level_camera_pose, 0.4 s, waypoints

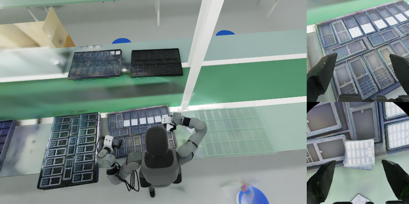R 109 1100 423, -17 99 1, 8 0 100, 74. L -280 1001 292, 25 57 79, 96 -2 -29, 82. Camera 1161, -2 87 50, 100 3 0
R527775356483599501508500600074 L430750323525557579596498471082

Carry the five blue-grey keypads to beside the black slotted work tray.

R526780356490599505508496600073
